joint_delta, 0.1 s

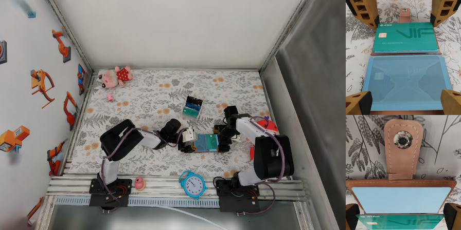R joints 7 89 47 -47 -17 93, 234 -231 28, -2 29 -96, -100 -6 1, 84. L joints -51 116 50 30 32 22, 229 -111 26, 4 -87 -49, -100 -4 0, 66. Camera -118 -12 946, 48 2 -87, 2 -100 -1

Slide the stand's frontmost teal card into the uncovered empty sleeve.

R506502497505501507495 L500500498487500500501
